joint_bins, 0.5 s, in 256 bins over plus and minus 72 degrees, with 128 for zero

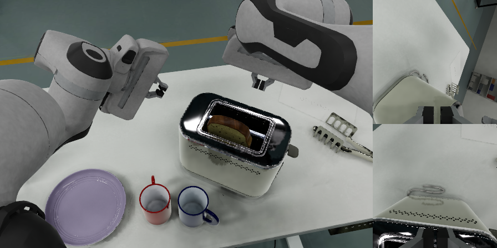R joints 0 12 1 -101 9 108 72, 601 -212 238, -8 15 -99, -49 -87 -10, 3. L joints -4 24 -6 -99 -59 119 47, 653 17 197, 3 -79 -61, 34 -56 75, 6. Camera 138 26 770, 57 -8 -81, -14 -99 0

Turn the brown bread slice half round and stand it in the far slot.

132 123 135 130 113 110 81 87 127 101 138 109 174 122 122 126
